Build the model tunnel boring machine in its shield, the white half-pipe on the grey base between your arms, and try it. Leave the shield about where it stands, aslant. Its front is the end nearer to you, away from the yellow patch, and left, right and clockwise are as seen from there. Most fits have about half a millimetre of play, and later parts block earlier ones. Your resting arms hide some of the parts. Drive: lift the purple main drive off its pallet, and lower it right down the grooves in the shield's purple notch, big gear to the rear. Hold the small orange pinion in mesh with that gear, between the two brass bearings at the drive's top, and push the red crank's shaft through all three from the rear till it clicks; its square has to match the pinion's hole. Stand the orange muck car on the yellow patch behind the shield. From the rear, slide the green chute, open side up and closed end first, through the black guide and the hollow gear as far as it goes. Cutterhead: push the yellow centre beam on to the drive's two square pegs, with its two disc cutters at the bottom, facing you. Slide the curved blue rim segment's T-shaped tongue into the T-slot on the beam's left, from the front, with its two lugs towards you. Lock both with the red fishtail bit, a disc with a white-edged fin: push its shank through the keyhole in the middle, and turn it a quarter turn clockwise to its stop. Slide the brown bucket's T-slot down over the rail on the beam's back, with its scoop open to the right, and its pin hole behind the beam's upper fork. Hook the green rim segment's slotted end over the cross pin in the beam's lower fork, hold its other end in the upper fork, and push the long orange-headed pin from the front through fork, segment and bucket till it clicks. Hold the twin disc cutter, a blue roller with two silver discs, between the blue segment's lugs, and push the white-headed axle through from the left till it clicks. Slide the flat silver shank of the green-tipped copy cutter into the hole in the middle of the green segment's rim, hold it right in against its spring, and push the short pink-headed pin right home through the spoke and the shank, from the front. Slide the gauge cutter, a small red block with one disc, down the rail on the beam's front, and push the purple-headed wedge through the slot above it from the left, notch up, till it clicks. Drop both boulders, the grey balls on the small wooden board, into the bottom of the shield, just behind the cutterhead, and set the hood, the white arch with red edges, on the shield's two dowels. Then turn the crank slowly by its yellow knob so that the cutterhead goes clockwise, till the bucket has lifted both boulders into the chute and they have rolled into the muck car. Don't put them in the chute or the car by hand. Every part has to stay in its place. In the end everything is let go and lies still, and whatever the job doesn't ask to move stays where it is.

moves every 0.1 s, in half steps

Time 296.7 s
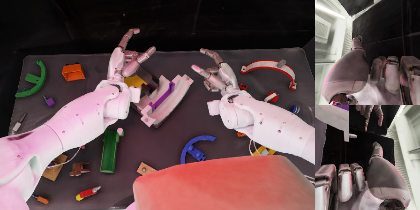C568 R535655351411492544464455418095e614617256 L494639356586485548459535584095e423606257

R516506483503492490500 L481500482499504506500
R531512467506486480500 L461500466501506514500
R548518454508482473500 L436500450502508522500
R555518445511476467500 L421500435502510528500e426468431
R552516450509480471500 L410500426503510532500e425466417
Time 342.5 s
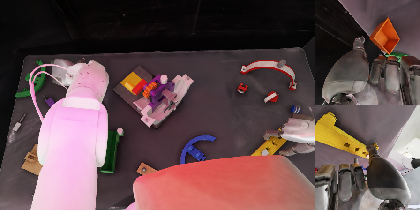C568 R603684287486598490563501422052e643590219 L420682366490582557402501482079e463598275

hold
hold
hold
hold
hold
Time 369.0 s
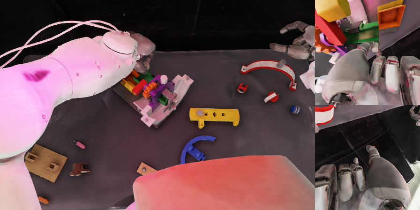C568 R600642363448567553436510424052e634594243 L492657349503600501520499598016e446563272

L502500498
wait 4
L500500498500500500514
hold
L498498500500500500511
L496496500
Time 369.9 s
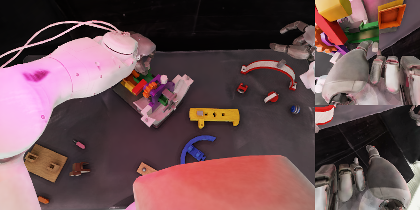C568 R600642363448567553436510424052e634594243 L492657349504600501520498598026e446562272

L496480500
L498464500
L524456504
L548454506498498498500
L576472499
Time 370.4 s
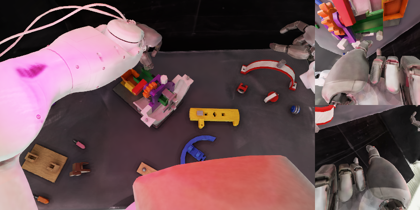C568 R600642363448567553436510424052e634594243 L499647349505600500519499598026e449558271

L595492492498496498500
L601510475496496496510
L598520462498498496510
L591530450499498494513
L585536443499498492510
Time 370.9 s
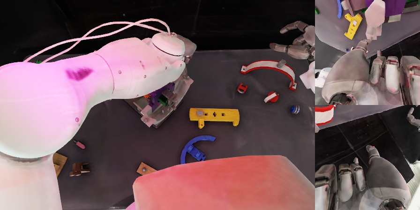C568 R600642363448567553436510424052e634594243 L525651340510600499516500599042e459561274

L575542440499496490512
L570544438499494488509
L564552435499492484500
L560558433498492482500
L545566440496492482500
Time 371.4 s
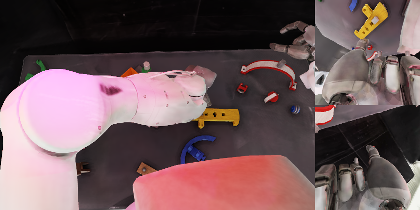C568 R600642363448567553436510424052e634594243 L543665324524597499509499600051e465570276

L537570449496492482500
L526572460495490484500
L519574468497490486500
L508562483499494490500
L503550490
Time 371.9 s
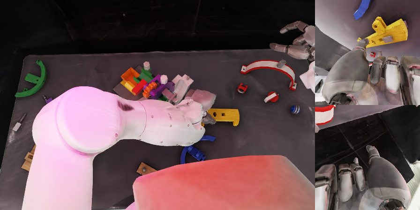C568 R600642363448567553436510424052e634594243 L548683316537593498502501600051e468585277

L500526496
L502506496
hold
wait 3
L498510500
L498522502
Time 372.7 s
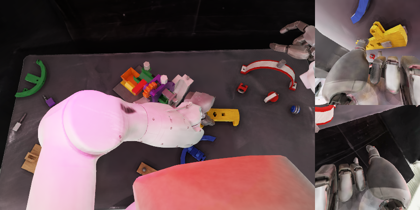C568 R600642363448567553436510424052e634594243 L548686315537593498502501600051e469588277

L500524500
L500520498
L500512498
L500508500
L500506500
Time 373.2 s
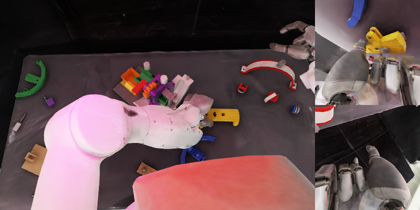C568 R600642363448567553436510424052e634594243 L548690315537593498502501600051e470591276

hold
hold
hold
L500500500500498500491
L502500500500498500491
L502500498500500500490
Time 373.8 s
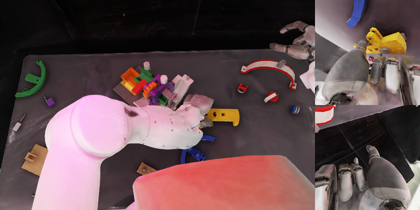C568 R600642363448567553436510424052e634594243 L549690315537593499501501600044e470592276

L502500498500500500494e492508499
L502500500500500500491e490510499
L500500500500500500492
L500500500500500500492
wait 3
R491500491493504515500 L500476500498498500490
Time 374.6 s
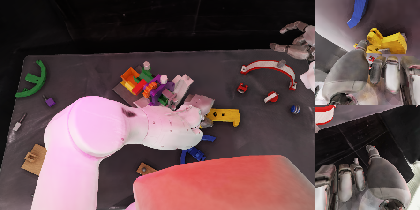C568 R599642363447566552435507424052e634594243 L549690315537593498501501600042e468592276

R481498484485506531500 L500452502
R474500476478508546500 L495434510494496501490
R465500469471510558500 L491424515488492503490
R461502466469508562500 L484420525488490503490
R459502464468508565500 L477420528488490501490
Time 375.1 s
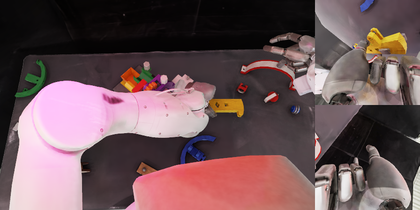C568 R590641355421544544439456434053e636595240 L546671318535593492495511599042e462579277

R459502464466510565500 L475424530486488497490
R459500464466510565500 L473430530486486495490e483442492
R457500466468508565500 L471434532485484493490e483444490
R457502466466508567500 L471434534485482489490
R457500468466508565500 L471440532485480485490
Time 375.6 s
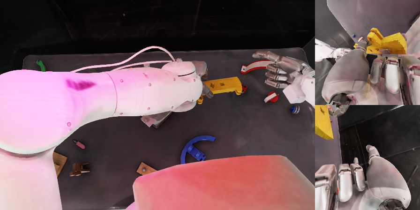C568 R578641346410502544479410461053e637599236 L539653326544588484482526595042e455568275

R457498468468508564500 L473444530485480483490
R456498476473506554500 L477450528486480481490e477474490
R457498486478506544500 L482454525486480479490e483474490
R460494501488504525500 L492454525484478475490
R469494511497500506500 L498456524481476470490
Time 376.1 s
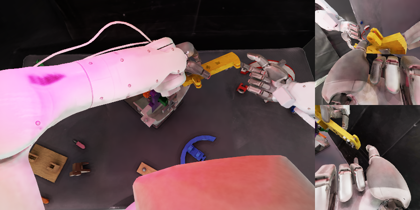C568 R567639343417477550514403479053e636602237 L535640333565574483471545584042e448565273

R483496509 L508464521477470466490
R496500502 L518468522475466462490e492512499
L529480519471464461490e504516504
L539486515467464461490
L547500508463464463490
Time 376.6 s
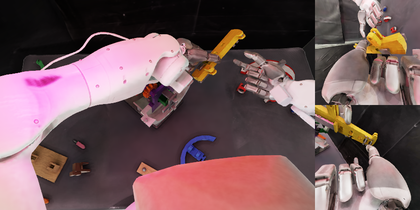C568 R566639343416476550515403479053e635602238 L543633338591541493470577556042e446572273

L554508507461464462490
L550516502463468469490
L546520502462470471490e529538509
L536518501470478477490e526526506
L526514500477484484490
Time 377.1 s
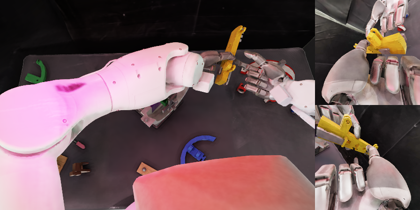C568 R566639343417476550515403479053e635602238 L554637339598516510482596520042e452582276

L514506501489492491490
L504502498
hold
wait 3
R490498505
R479494510
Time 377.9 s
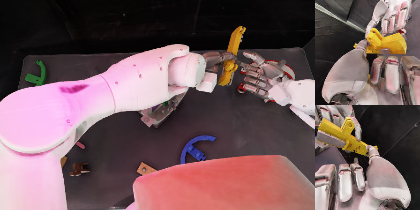C568 R564639344417477550515403479053e635603239 L556638339598514512484597517042e452584276

R477492512498500500500
R481494510
R483494509
R485496509
R490496505
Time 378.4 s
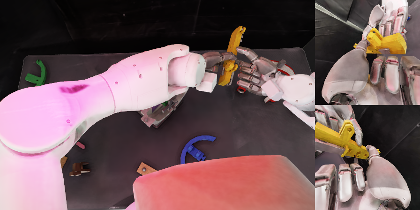C568 R560638346417477550514403480053e633603242 L556637339598514512484597517042e452584276

R494496503
R498498504500500500491
R500498502500500500491
R500498502500500500490
R500498502500500500493
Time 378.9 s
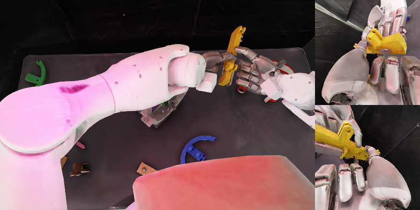C568 R559637347417477550514403480044e632603242 L556638339598514512484597517042e452584276

R500498502500500500491
R500498502500500500491
R500498500500500500491
hold
hold
hold
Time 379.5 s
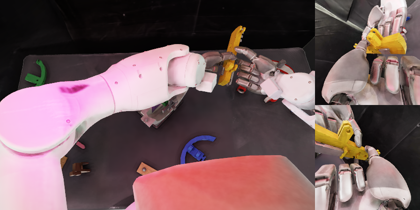C568 R559637347417477550514403480043e632603242 L556637339598514512484597517042e452584276

L500500500500500500514
hold
L498500498500500500509
L498500496
L479494510
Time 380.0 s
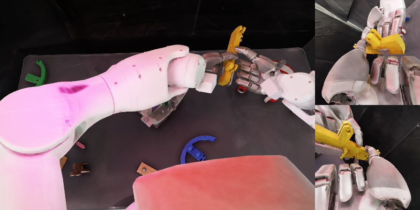C568 R559637347417477550514403480043e632603242 L555637339598514511484597517051e451583275

L460486523
R494506495494500503490 L445476511509514511500e474452494
R489510489485500507490 L438470493520530520500e471430489
R476522472469502515490 L443470481524536522500
R466534457454506524490 L448480469524536522500
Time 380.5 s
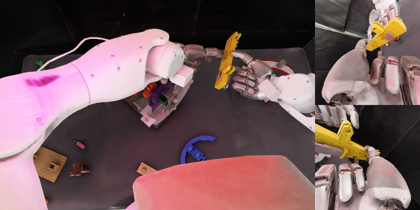C568 R555640343420479556524403497043e633604242 L541631338596527493477591535051e444571273

R455544444441506529490 L449484461526540520500
R449546437433506534490 L446490457528544521500
R447546437431506534490 L438494450530546521507e474446476
R445548435431506532490 L432498446530550521507e474444472
R445548435431506532490 L429504444532554523500
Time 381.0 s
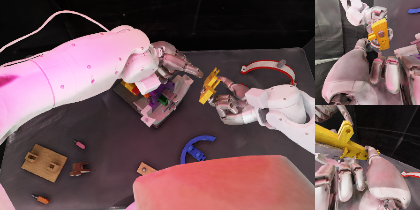C568 R542652326428496570553432550043e632608241 L524631324577552463484571568057e436559266

R445548437431506532490 L425508437534558523500
R443546439431504532490e485518513 L429512442530554521500
R443544441431504532490e481520514 L434514448525548518500
R444534457440506525490 L438518452521544518500
R445532467448504522490 L440520455519544518500
